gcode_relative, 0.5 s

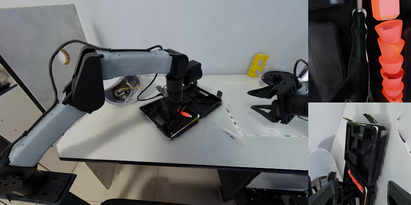R 271 -278 135, 75 50 -44, -25 -41 -88, 56. L 299 -20 24, 6 -6 -100, 55 -83 8, 19. Camera -86 6 413, 76 12 -64, 11 -99 -6

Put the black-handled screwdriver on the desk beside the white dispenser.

T1 G91 G1 X0.0 Y0.0 Z0.0 A0.0 B0.0 C0.0 S55.5
T2 G91 G1 X-0.2 Y0.1 Z0.3 A0.0 B0.0 C0.0 S0.0
